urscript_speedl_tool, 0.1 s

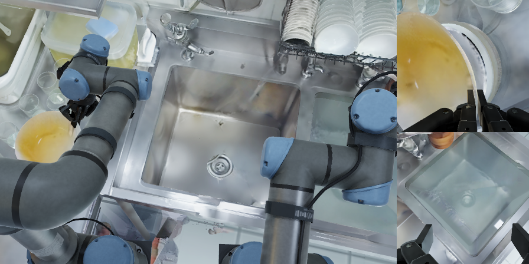R 415 837 379, 41 87 26, 54 0 -84, 88. L -388 1111 543, -38 87 -32, 67 50 55, 5. Camera 1632, 0 91 42, 100 0 0

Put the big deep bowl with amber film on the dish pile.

speedl(in_tool([0.000, 0.000, 0.000, 0.00, 0.00, 0.00]), a=5) # right
rq_move(0) # right
speedl(in_tool([0.000, 0.006, -0.005, 0.00, 0.00, 0.00]), a=5) # left
rq_move(255) # left
